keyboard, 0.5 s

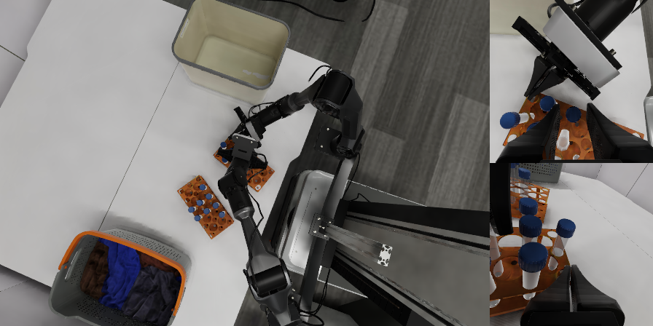R -34 962 216, -83 40 -38, -51 -28 81, 0. L 18 902 158, 18 81 56, 95 0 -30, 30. Camera 1033, 1 99 12, 100 -1 0

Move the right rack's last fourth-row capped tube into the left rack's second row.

L> f27 x1
